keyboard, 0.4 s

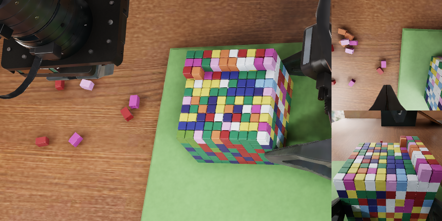R -151 670 336, -98 14 17, 17 0 99, 81. L -297 610 384, -1 99 16, 99 3 -12, 0. Camera 698, -33 83 44, 93 37 0

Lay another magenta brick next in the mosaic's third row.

R> x2 L> a9 f24 w5 k15 q1 j2
